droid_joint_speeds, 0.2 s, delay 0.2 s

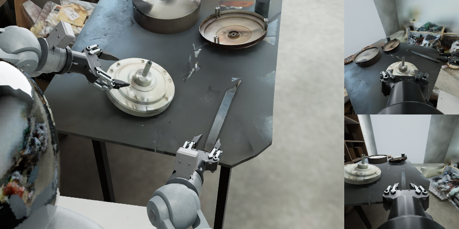R joints -46 68 -13 106 42 -23 49, 583 -80 47, 93 0 -38, 0 -100 -1, 43. L joints 120 44 -62 -93 -93 0 8, 644 172 140, 61 -50 -62, -73 -66 -18, 83. Camera -163 -261 1033, 61 23 -76, 34 -94 -1

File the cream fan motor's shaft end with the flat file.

[0.01, 0.01, -0.02, -0.10, -0.02, 0.07, -0.04, 0.58, 0.07, 0.04, -0.02, 0.05, -0.01, -0.03, -0.01, 0.19]
